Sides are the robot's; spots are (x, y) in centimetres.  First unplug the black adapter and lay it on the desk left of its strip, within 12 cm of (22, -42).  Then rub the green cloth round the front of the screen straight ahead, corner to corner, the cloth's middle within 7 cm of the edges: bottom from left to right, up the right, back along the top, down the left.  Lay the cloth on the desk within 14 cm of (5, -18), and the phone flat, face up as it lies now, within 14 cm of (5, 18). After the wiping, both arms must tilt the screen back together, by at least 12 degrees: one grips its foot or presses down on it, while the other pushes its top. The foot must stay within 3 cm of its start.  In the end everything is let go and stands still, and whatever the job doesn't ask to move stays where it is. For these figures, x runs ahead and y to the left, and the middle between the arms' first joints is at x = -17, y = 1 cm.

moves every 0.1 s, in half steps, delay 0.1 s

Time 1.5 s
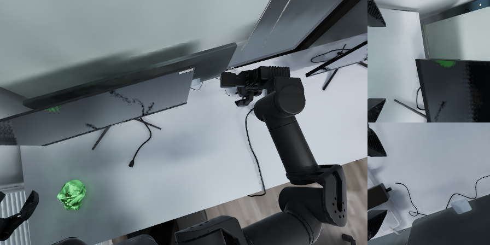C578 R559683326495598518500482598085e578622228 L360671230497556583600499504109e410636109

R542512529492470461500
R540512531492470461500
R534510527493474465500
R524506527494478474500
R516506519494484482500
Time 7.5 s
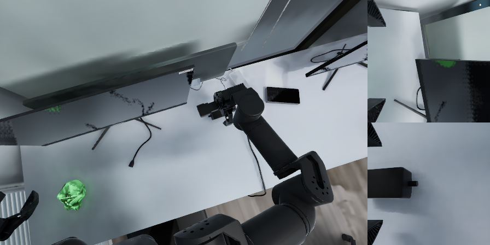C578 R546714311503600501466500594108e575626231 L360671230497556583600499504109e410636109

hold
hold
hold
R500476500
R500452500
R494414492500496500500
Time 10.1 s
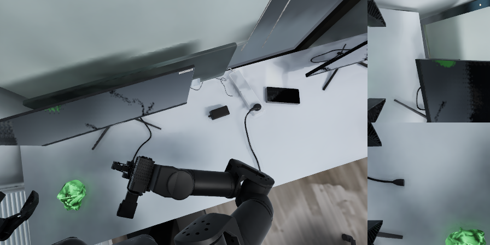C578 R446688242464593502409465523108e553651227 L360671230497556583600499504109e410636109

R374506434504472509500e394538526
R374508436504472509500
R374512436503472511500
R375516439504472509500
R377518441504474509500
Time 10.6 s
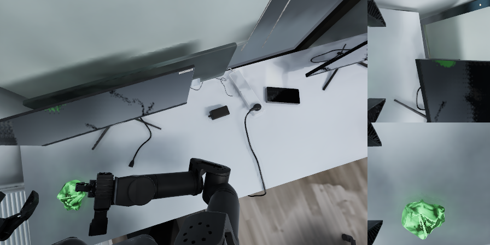C578 R414691227456590495410456500108e526660231 L360671230497556583600499504109e410636109

R387518450504478509500
R404520457505480505500e417488524
R431514470503486503500e439484528
R456508480503490503500
R480504489
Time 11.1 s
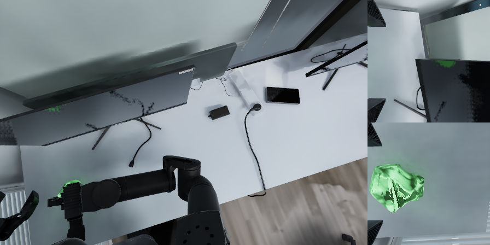C578 R391695216452587490414451484108e506660234 L360671230497556583600499504109e410636109

R493502494
hold
hold
R499498496
R499498496
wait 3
R488516497
R478532496
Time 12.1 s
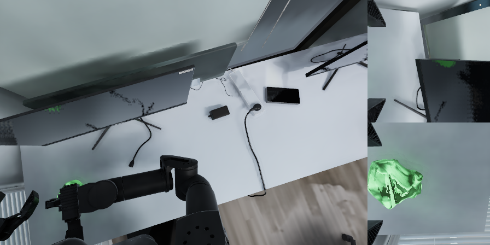C578 R388696215452587490415451482108e504660235 L360671230497556583600499504109e410636109

R470552494
R464562495
R469562494e474492506
R474556495e477490509
R482542499
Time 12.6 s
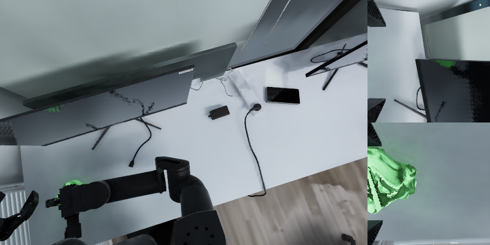C578 R380708213451587489415450482108e498659234 L360671230497556583600499504109e410636109

R486532498
R492518500
R498508501
hold
hold
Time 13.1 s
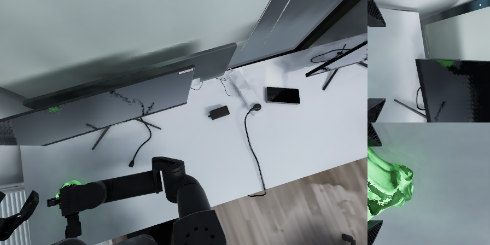C578 R378714212452587490415451482108e495658233 L360671230497556583600499504109e410636109

hold
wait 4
R500500500499500502460
R500500500499500502460
R504502501500500500460
R503502503500500500460
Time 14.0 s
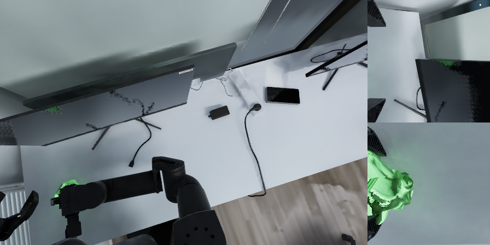C578 R377713212451586490416449482081e495658233 L360671230497556583600499504109e410636109

R505508503501500498460
R505508503501502498460
R505508503501502498460
R505506503501500498460
R506506502501500498460
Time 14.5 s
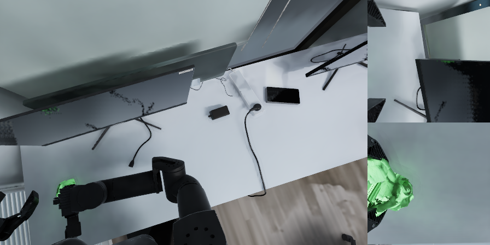C578 R377713213450586490416449482066e496658233 L360671230497556583600499504109e410636109

R506506502
R506506502
R506506502
R506506502
R509482506
R512460509
R502430525499508518490
R494412538501512535490
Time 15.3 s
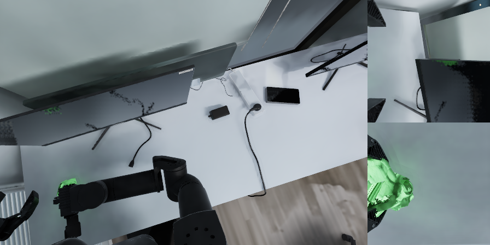C578 R379708214450586491416449483066e498658234 L360671230497556583600499504109e410636109

R495440542502516542490e575508507
R488460540500518548490e571510496
R492478537501518546490
R492484537501518546490
R490484539501518546490
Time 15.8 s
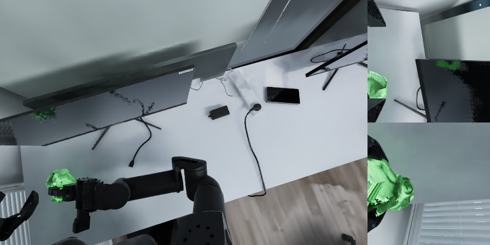C578 R376695225419559502441420492066e514661233 L360671230497556583600499504109e410636109

R489488541501520546490
R489488541501520546490
R490490539501520544490
R489488543501520546490
R486482540501518546490
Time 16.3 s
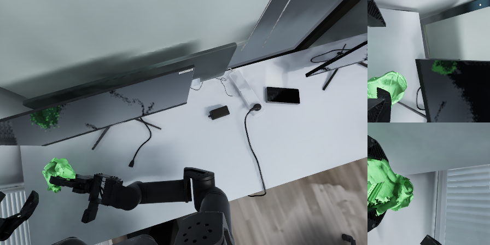C578 R373691236404519519480402497065e519664224 L360671230497556583600499504109e410636109

R483486551500518539490
R478486560499516535490
R479488557499510520490
R482492545500504506490
R489486526e488494524
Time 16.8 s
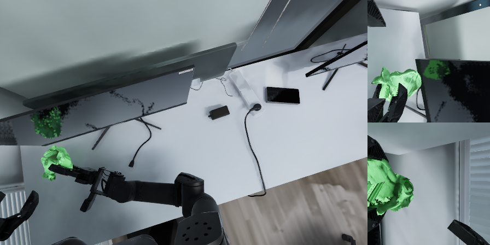C578 R369689248405493530507400498065e510665219 L360671230497556583600499504109e410636109

R495488511e494496517
R496490499
R500492500
R500492500
R498492499
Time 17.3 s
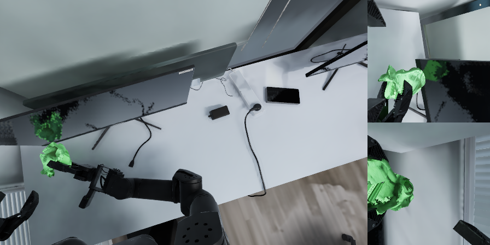C578 R368688251405492531508400497065e509665221 L360671230497556583600499504109e410636109

R498494501
R498496501
hold
hold
hold
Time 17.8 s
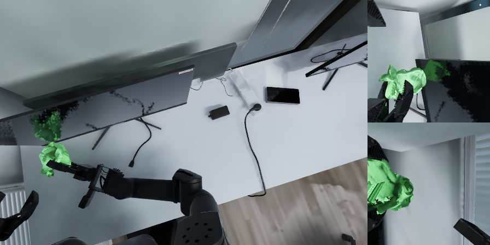C578 R368687251405491530508400497065e509665222 L360671230497556583600499504109e410636109

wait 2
R499498504
R498498508
R498500508
R498500508
R498500508
R498498508
R498498508e497494520
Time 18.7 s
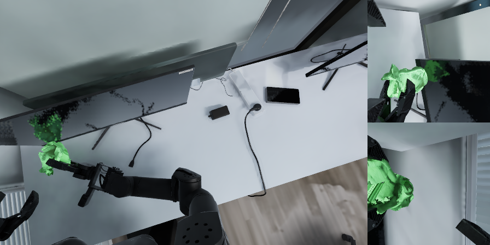C578 R367687252405491530508400497065e508664223 L360671230497556583600499504109e410636109

R498500508e496494522
R500500506
R500500500
hold
hold
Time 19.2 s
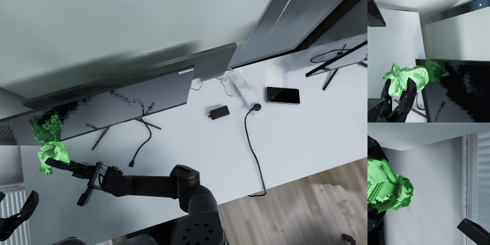C578 R366687253405491530508400498065e507664225 L360671230497556583600499504109e410636109

hold
hold
hold
hold
R511500505
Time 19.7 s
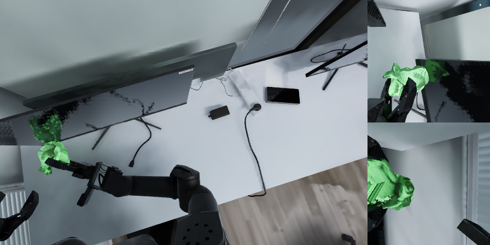C578 R366687253405491531508400497065e508664225 L360671230497556583600499504109e410636109

R522500510
R529504516
R521504514
R522502512
R526500511
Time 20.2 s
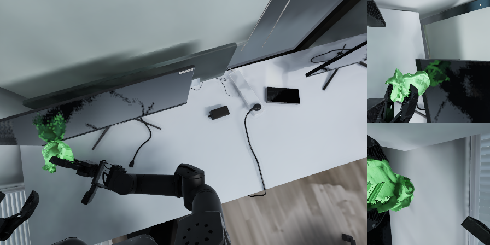C578 R371686255405491530508400497065e512663226 L360671230497556583600499504109e410636109

R531504516
R531504516e526494519
R531502516e526492519
R530500512
R524502512
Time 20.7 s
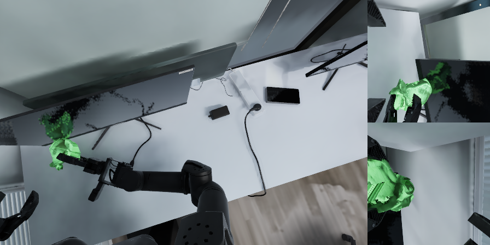C578 R378686258405491531508400497065e518662229 L360671230497556583600499504109e410636109

R523502516
R526500521
R530500520
R530502518
R531502516
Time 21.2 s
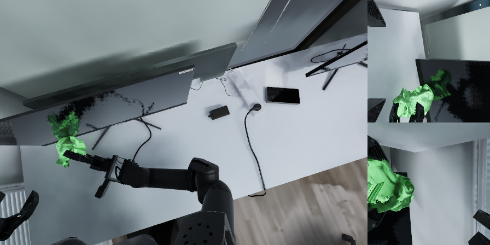C578 R383686261405491530508400497065e523661231 L360671230497556583600499504109e410636109

R531502514
R526502513
R526502513
R528500513
R531502514
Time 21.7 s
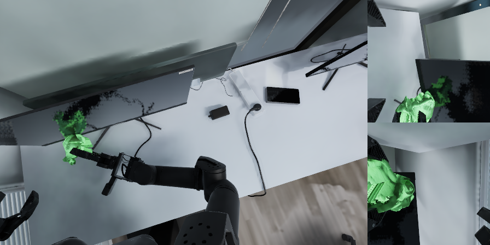C578 R390686263405491530508400497065e529660232 L360671230497556583600499504109e410636109

R531502514
R531502514
R531502514
R526502513
R526502513
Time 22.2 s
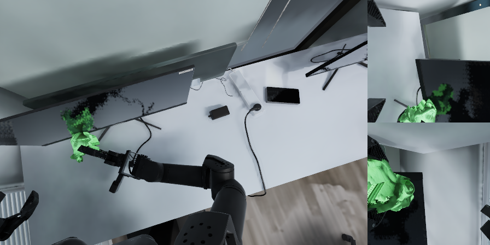C578 R397687265405491530508400497065e535658233 L360671230497556583600499504109e410636109

R529500514
R530502518
R530502518
R531500516
R531500516
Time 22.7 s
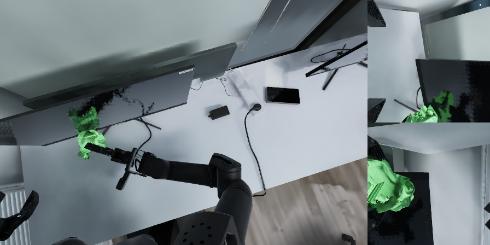C578 R403687268405491530508400497065e540656234 L360671230497556583600499504109e410636109

R526502513
R526502513
R529500514
R533502515
R531502514
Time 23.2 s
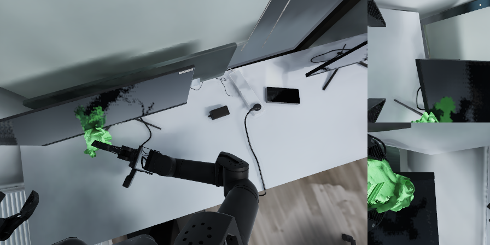C578 R410687270405491530509400497065e545653234 L360671230497556583600499504109e410636109

R531502514
R531500514
R526500513
R526500513
R529500514
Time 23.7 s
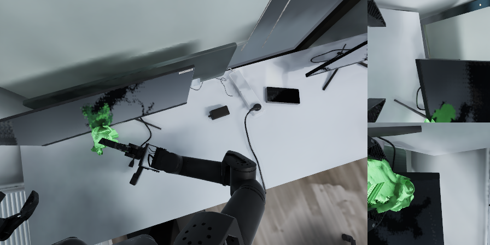C578 R416687273405491530508400497065e549650235 L360671230497556583600499504109e410636109

R531502516e518492492
R531502516e518492492
R533502517
R533504517
R528502513
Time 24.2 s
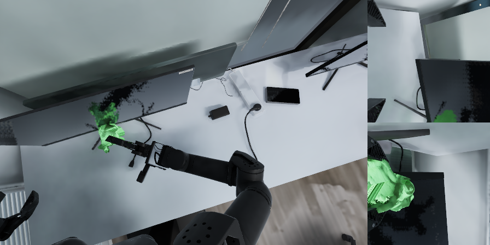C578 R423687275405491530509400497065e553648234 L360671230497556583600499504109e410636109

R528500513
R529500514
R531500516
R531500516
R533502517
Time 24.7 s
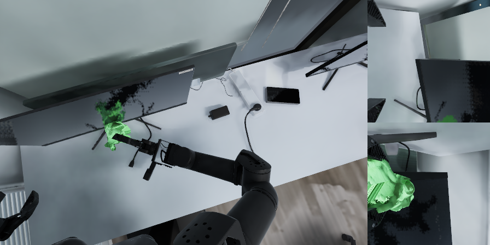C578 R429687277405491530509400497065e557645234 L360671230497556583600499504109e410636109

R533502517
R527502515
R527502515
R531502516
R535502517
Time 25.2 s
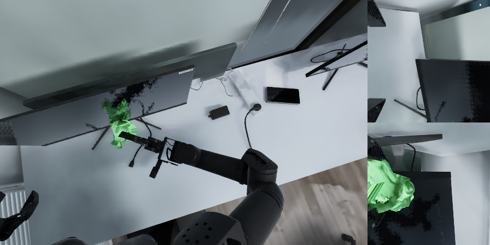C578 R435687279405491530509400497065e560642235 L360671230497556583600499504109e410636109

R535502517
R533502517
R533502517
R529502516
R528502518
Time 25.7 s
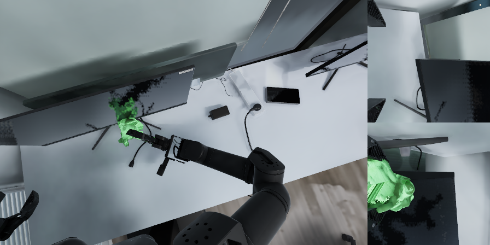C578 R443687282405491530509400497065e563639235 L360671230497556583600499504109e410636109

R531502516
R532500519
R532500519
R532500519
R534500519
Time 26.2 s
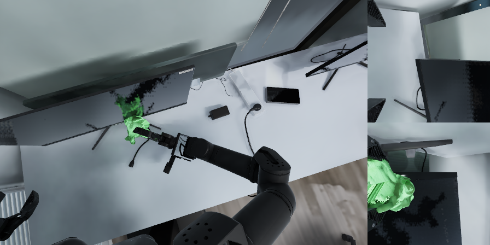C578 R449687284405491530509400498065e566636235 L360671230497556583600499504109e410636109

R528500518e508496494
R528500518e508496494
R531500516
R533500517
R535500517
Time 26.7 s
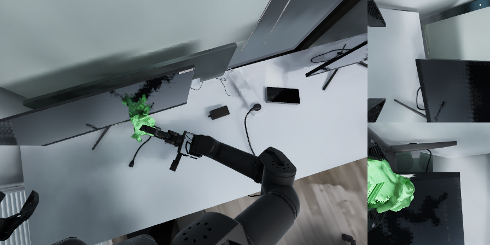C578 R456687286405491530509400498065e568634235 L360671230497556583600499504109e410636109

R534500519
R534500519
R527498517
R527498517
R530498518
